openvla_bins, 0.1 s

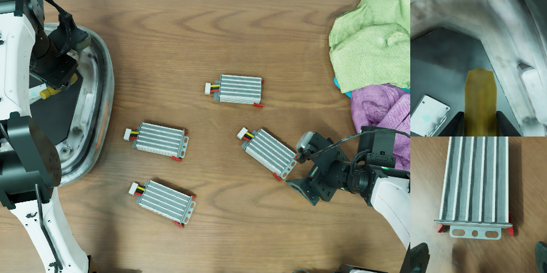R 213 69 899, -54 -8 84, 59 -75 30, 83. L -304 -115 857, -1 33 95, 85 50 -17, 23. Camera 906, 1 -33 -94

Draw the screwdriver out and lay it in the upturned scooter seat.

128 128 128 128 128 128 237 128 130 131 127 129 128 48
